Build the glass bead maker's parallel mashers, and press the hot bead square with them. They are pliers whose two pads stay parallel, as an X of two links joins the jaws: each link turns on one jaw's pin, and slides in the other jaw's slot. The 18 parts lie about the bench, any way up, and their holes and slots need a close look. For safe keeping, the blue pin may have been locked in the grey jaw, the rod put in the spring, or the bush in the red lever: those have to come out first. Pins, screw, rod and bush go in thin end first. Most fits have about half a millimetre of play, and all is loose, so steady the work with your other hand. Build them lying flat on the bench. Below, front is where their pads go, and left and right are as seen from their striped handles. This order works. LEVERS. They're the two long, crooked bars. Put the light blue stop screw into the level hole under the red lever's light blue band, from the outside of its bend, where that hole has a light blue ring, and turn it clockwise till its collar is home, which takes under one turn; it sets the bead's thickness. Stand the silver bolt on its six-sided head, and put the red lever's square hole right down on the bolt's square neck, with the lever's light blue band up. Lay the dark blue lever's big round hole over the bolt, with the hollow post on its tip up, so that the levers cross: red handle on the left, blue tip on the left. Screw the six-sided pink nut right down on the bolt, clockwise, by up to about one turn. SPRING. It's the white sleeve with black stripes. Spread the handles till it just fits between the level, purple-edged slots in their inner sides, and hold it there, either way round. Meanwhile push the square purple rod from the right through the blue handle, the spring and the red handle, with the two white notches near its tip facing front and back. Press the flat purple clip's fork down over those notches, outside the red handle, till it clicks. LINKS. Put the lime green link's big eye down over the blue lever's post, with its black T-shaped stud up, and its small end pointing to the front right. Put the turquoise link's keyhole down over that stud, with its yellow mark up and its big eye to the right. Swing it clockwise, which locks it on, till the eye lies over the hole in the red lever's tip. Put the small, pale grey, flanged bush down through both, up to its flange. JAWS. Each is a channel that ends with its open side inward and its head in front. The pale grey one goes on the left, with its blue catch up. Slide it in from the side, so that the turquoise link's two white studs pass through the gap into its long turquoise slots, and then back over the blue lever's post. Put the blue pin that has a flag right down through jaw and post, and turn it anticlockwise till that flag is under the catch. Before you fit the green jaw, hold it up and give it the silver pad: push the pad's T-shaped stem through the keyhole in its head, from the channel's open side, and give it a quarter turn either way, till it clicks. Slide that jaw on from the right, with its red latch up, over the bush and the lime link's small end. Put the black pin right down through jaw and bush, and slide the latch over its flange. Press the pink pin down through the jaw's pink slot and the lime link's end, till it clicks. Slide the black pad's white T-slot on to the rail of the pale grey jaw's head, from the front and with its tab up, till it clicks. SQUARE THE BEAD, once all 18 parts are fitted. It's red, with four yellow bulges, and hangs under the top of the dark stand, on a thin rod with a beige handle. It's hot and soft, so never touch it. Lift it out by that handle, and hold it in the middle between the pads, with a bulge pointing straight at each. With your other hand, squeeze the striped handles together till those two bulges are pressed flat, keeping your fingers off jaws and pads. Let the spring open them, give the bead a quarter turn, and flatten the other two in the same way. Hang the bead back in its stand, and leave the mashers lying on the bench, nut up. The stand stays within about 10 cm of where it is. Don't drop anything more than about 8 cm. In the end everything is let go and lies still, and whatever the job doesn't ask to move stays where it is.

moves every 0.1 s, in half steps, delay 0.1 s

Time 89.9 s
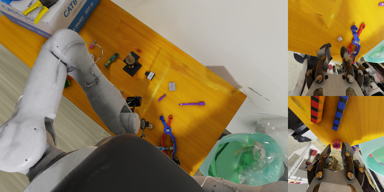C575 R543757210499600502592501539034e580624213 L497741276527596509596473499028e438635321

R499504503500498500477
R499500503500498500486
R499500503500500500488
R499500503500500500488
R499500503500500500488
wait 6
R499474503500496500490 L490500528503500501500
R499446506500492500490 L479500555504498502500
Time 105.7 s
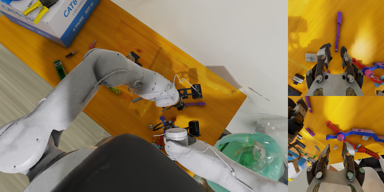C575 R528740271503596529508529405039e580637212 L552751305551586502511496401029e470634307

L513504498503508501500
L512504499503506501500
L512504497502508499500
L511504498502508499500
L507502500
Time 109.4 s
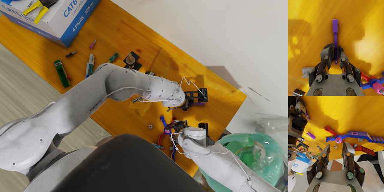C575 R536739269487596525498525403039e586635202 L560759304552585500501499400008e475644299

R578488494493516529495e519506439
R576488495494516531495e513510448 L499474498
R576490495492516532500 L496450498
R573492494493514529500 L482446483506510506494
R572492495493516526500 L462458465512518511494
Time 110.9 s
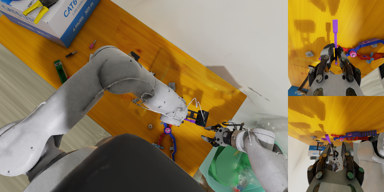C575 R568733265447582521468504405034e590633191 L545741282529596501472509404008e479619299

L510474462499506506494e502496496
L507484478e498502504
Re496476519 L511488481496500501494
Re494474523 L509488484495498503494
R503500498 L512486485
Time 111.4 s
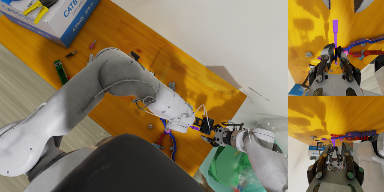C575 R567734265447582521469504405034e589631194 L546737275525597499469507405008e480618297

L512488485496500501494
L511490488
L511490491
Re493480519 L508490487498500501494e498508504
Re493478522 L509490489e496510505
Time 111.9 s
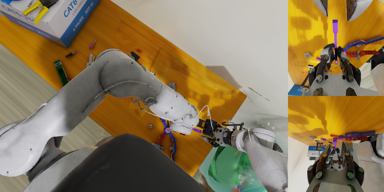C575 R567733265447582521469504405034e589629195 L548735272523597497469504405008e481618296

R503502498 L508494490
L503496498
hold
hold
hold
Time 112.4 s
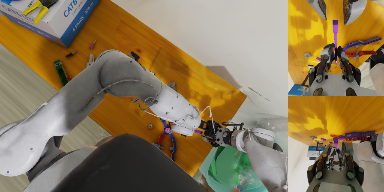C575 R568734265447582520469503405034e588627197 L549734271523597496469504405008e481619297

hold
hold
hold
R494508502503500501492
R491514504504500502492
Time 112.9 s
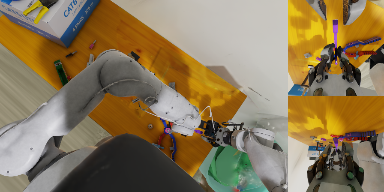C575 R568734265447582521469504405032e588627198 L549734271523597496469504405008e481619297

R488518501502500503495
R491514501
R492510503
R492510503
R491510504
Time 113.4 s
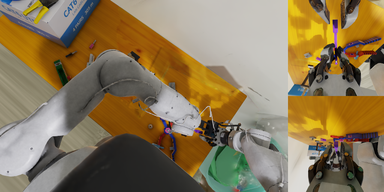C575 R566737266446581522469505405026e588629199 L549734271523597496469504405008e481619297

R492510503e494498516
R493508504e494496516
R499506498500500500478
R502502499500500500478
R501502497500500500489
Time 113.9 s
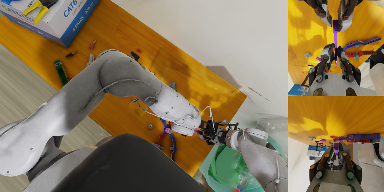C575 R564738267446581523468506405015e587629200 L549734271523597496469504405008e481619297

R501502497500500500492
R501502497500500500492
R501502497500500500492
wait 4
R522502483498504487490 L500500500498500501514
R543502467498508472490 L500500500498500501510
R558498457497510466490 L495480503500500500509
R548492460498508468490 L489462502
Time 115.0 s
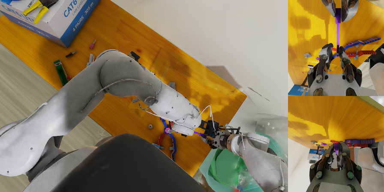C575 R571740262458588523466509406014e588626196 L549733271523597496469503405017e480618297

R548492463500508468490 L482468509504514499500
R545492463499508469490e509478448 L471486517508528502500
R524492479499506484490e507492467 L462504523511534502500e486486512
R501492502 L465510526513536501500e486492512
R497494509 L462514523512536504505
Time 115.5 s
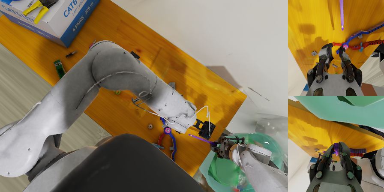C575 R581740253481595523464515408014e590620186 L543729275522597497450509414019e477612299

R497494507 L462514523512536504505
R497496507 L463514525513534501505
R497496507 L463514525513534501500
R498496504 L461514524512536504500
R498498504 L462514526512536504500e491494508
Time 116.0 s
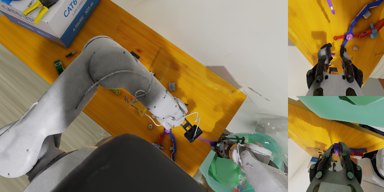C575 R581740253481595524463516408014e590620186 L535732280521598502425517436025e476609300

L461514524512536504505e489496509
L460516522511534502505
L460516522511536502505
L462514526512536504500
L462514526512534504500
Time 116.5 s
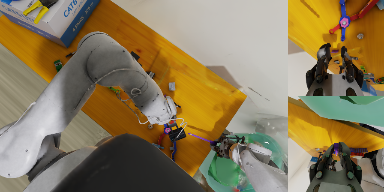C575 R581739254481595524463516408014e590620186 L526736286521598505408522467031e474607301

L461514524514536503500
L461514524514536503500
L461514524512536504500e494500506
L461516524512536504506e493502507
L460516522511534502506
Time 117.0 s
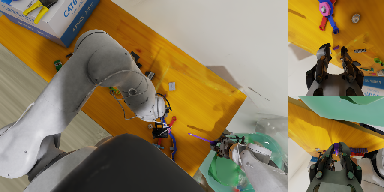C575 R581739254481595524463516408014e590620186 L518739292523597510403523503033e474605300

L460516522511534502505
L459516525512534504500
L460514527514534503500
L461514524514536503500
L459514525515536504500
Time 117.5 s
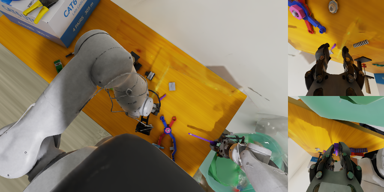C575 R581739254481595524463516408014e590620186 L509743297526596512409520536038e475605299

L460514527515536504500
L460516527512536504500e501510504
L459516525512534504500e498514508
L459516525514532503500
L459516525514534503500
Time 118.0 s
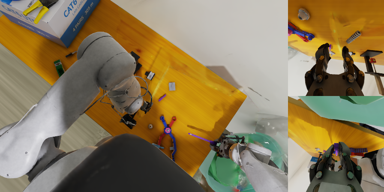C575 R581739254481595524463516408014e590620186 L501746303529595514426513566038e477606298

L472512516507520503500
L476510514507518503500e494510509
L478508514508524502500e495512511
L473510518508520502500
L483506511506510501500
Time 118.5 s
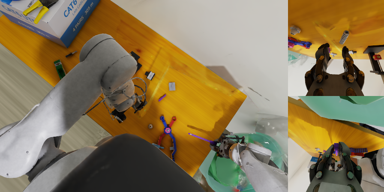C575 R581739254481595524463516408014e590620186 L494748307532594514443507582038e477609299

L486506507504508502500
L488506508504512502500
L487506509506512501500e492508510
L489504509506512501500e491506511
L488506508503510501500
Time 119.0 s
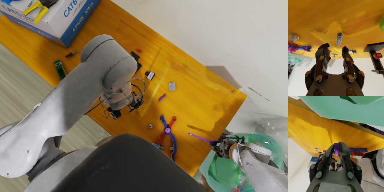C575 R581739254481595524463516408014e590620186 L491749309532594515451503587038e477611299

L489506509503510501500
L489504509504506499500
L494502506
L497502502
hold
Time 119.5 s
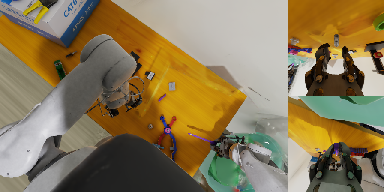C575 R581739254481595524463516408014e590620186 L490750310533593515456502590038e477612300

hold
L505514504
L510526508
L508520504
L507516503502500499492
L507518503502500499492
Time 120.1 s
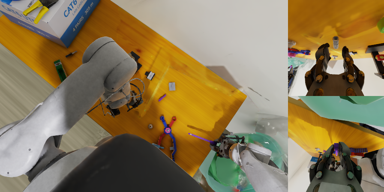C575 R581739254481595524463516408014e590620186 L491754311533593515456501590037e477616301

L508518502500500500495
L506510501e492510510
L506508501e491508511
L506512501
L507514500
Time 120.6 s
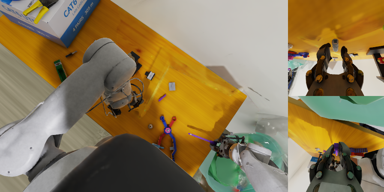C575 R581739254481595524463516408014e590620186 L492757312533593516457500590031e476619302

L506512501
L504506499
L502502499500500500477
L502502499500500500477
L502500499500500500487
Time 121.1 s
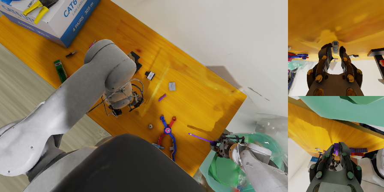C575 R581739254481595524463516408014e590620187 L493759312533593515457500590020e476620302

L502500499500500500491
L502500499500500500491
L502500499500500500491
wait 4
R488522496496490505490 L503474498
R477544494491480508490 L504448495
R474552491488478508490 L519444478501506497490
R476550492490478507490 L533452459501512497490
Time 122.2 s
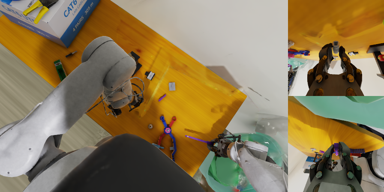C575 R578744253475595519471511405014e589623191 L493753311533593515457500590018e477615301

R479546495490480507490 L535460452500512500490
R481542493490484507490 L536464449500514500490e501462487
R482540495492484506490e489540527 L538466446500514500490e499468491
R483538492492484506490e490538524 L538468446499512498490
R489522498497492502490 L540474444499514498490
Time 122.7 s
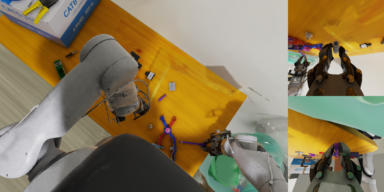C575 R572755252467594506487502401014e587632201 L501744298534593512468500595018e478606296

R497508499 L539482440500516500490
L540484442500516500490e499492496
L540490442500516500490e494500506
L544494439499514498490
L541498436499514498490
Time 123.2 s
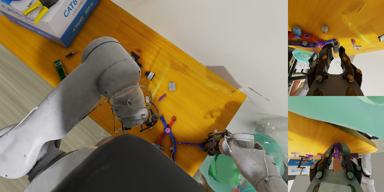C575 R571757252467594505489501401014e586634203 L511740284535593507482499598018e480603293

L540504437499516498490e509518496
L540510437498516501490e506526506
L539512440497512499490
L540516442499514498490
L532522447500514500490
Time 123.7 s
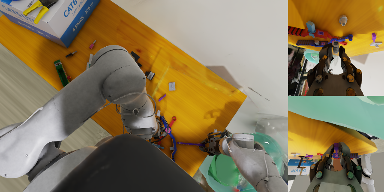C575 R571757252467594505489501401014e586634203 L521742269536593502495500600018e483608291

L529520457500510500490e501542512
L523516466500508500490e492542524
L514508478
L512508482497504499490
L513510484
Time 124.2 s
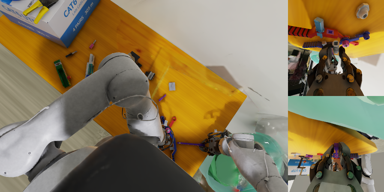C575 R571757252467594505489501401014e586634203 L526746260536593499503500600018e485616291

L510510483500504500490e491528516
L507506486e487528523
L508506487497500499490
L508504487
L508504490500502500490
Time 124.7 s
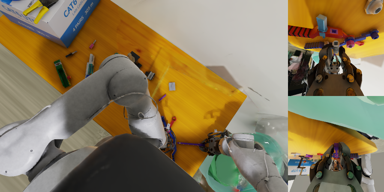C575 R571757252467594505489501401014e586634203 L528748257536593498505500600018e484620293

L507506488e492520513
L506504491500504500490e488524518
L503502493
hold
hold
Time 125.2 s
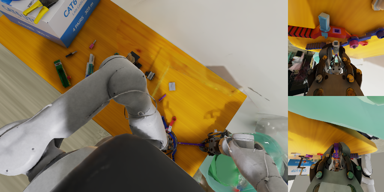C575 R571757252467594505489501401014e586634203 L529749255535594497508500600018e484624294

hold
R494498502 L504510502
R489498502499500498490 L504520502500498500490
R489498502 L501518502
R494498502 L499516498
L499516498e491528511
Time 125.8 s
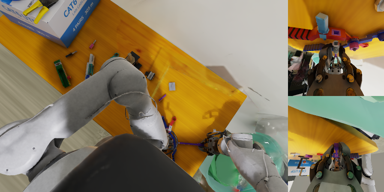C575 R570757252468594504489501401014e586634203 L530752255535594498506500600018e483626294

L498514497e487528513
L499514498
L499512498
L497514499
L497514499
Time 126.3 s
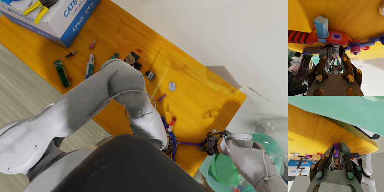C575 R570757252467594504489501401014e586634203 L530755255535594498506500600018e482631295

L499510498e491518508
L499504498e491514508
hold
hold
hold
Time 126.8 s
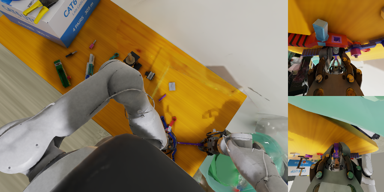C575 R570757252467594504489501401014e586634203 L530757255535594498507500600018e481633296

R494502499500502500504 L502502499499500503504
R490502499 L504502499501500504500
R487500499 L506500498501502504500
R486500500 L508498497498502504500
R484500501 L507498500e494506506
R484500501 L506498501e491510508
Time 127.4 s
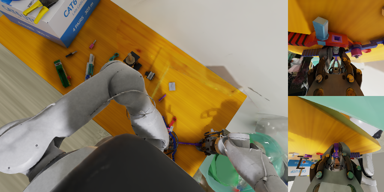C575 R567757252467594504489501401014e586633203 L531757255532595497507501600018e482633295

R484500501
R482500502
R478500503
R473500503
R463500503
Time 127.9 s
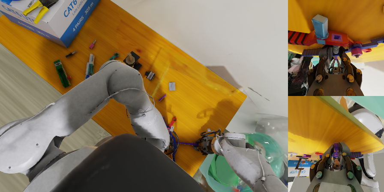C575 R564757252469595504488501401014e586633203 L531757255532595497507501600018e481634296

R455498504 Le491510508
R472500502 Le491512508
R484500501
R481502501
R479500502
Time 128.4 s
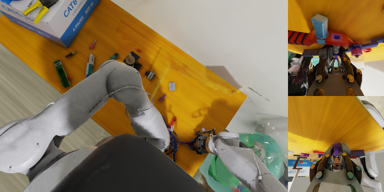C575 R557757253468595504488501401014e585633204 L531757255532595497507501600018e480635297

R488500501e503508493
R490502499e503508493
R490502499
R487502499
R487502499 Le493510507
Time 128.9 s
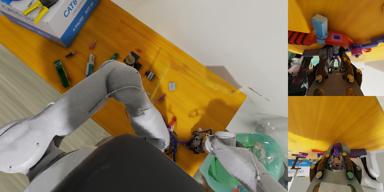C575 R554756254468594504489501401014e585634204 L531757255532595497507501600018e480635297

R486502500 Le493510507
R487500499
R493500500
hold
hold
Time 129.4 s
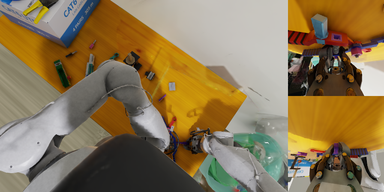C575 R552757254467594504489501401014e585634204 L531757255532595497507501600018e479636298

L498500501500500500514
L498500501500500500505
hold
hold
hold
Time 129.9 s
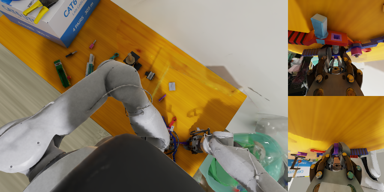C575 R552757254467594504489501401014e585634204 L531757255532595497507501600023e478636298

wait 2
L496488501500500500506
L493476500500500500506
L489466498498492504500
L486462497495486511500
L490474492490480517500
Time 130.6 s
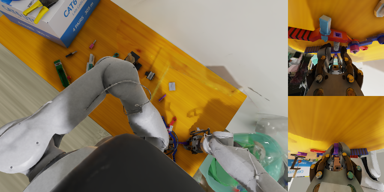C575 R552757254467594504489501401014e585634204 L528752254529596497503502600028e477634300

L494486492486474519500
L496494491486470519500
L495496489486470519500
L497496488486472519500
L495498489486472519500
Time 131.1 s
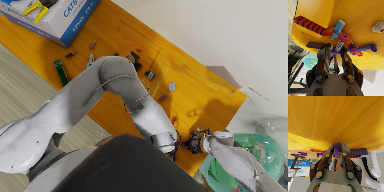C575 R552757254467594504489501401014e585634204 L525749252513599490478512597028e476634302

L495498489485470520500
L495498489486470522500
L496496491487470521505
L495496489486472519505
L494498487485472520500e504504495
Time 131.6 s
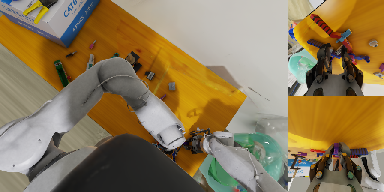C575 R552757254467594504489501401014e585634204 L523749249498598479451517585031e475639302

L495498489486470522500e507502493
L496498493489472519500
L494498492487472521500
L492498488486472522500
L496498491487470521500
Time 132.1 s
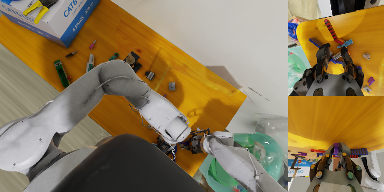C575 R552757254467594504489501401014e585634204 L520748245486592464427515567033e474641301

L495498489485470520500e504502495
L494498487485470520500e508496494
L497502502496486512500
L497502499495486511500
L494498492490478517500
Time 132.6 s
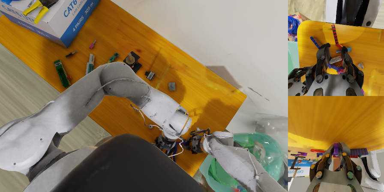C575 R552757254467594504489501401014e585634204 L519747243482585450413509548033e474643300

L495500496492482513500e507494496
L497500495492482513500e510490493
L493500497492480517500
L496502498493484512500
L497502499498494504500
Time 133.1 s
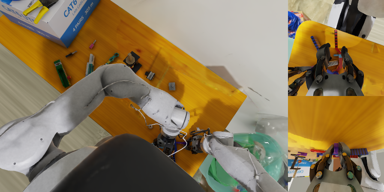C575 R552757254467594504489501401014e585634204 L517746240480577440405500531033e475644300

Le509490496
Le509488496
L501502504
hold
hold
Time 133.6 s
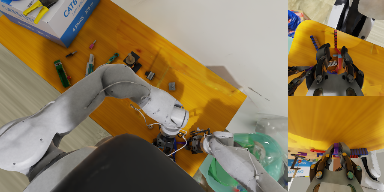C575 R552757254467594504489501401014e585634204 L517747241480577439404499529033e475644300

hold
hold
hold
hold
hold
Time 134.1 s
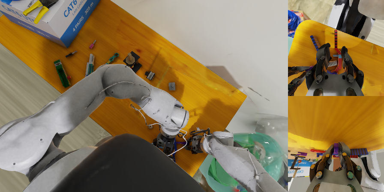C575 R552757254467594504489501401014e585634204 L517747240480577439404499529033e475644299

hold
L497514488500500500495
L493526478500500500495
L491524479
L493520483500500500495e513502484
L494520484500500500495e516498484
L492520491
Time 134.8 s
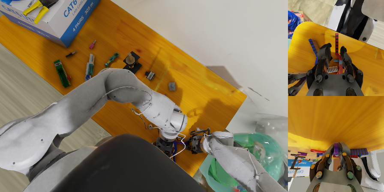C575 R552757254467594504489501401014e585634204 L516751236481576438404500529026e477646297

L497512495
L494510492
L496510491
L496512491
L496512491
